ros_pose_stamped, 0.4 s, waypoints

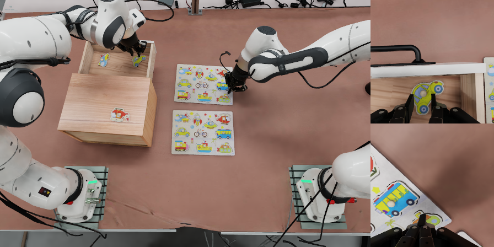R 445 -165 40, -23 23 -94, -72 -70 0, 0. L 581 285 171, 10 -1 -99, -11 -99 0, 30. Camera -52 39 1041, 31 2 -95, 0 -100 -2
right_pose: {position: {x: 0.4453, y: -0.1646, z: 0.0402}, orientation: {x: -0.908, y: 0.385, z: 0.155, w: 0.063}}
right_gripper: {position: 0.0000}
left_pose: {position: {x: 0.5809, y: 0.2847, z: 0.1705}, orientation: {x: 0.997, y: -0.057, z: 0.050, w: 0.002}}
left_gripper: {position: 0.0298}

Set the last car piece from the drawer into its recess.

right_pose: {position: {x: 0.4453, y: -0.1643, z: 0.0402}, orientation: {x: -0.908, y: 0.385, z: 0.155, w: 0.063}}
left_pose: {position: {x: 0.5863, y: 0.2850, z: 0.1604}, orientation: {x: 0.997, y: -0.055, z: 0.058, w: 0.005}}
left_gripper: {position: 0.0293}
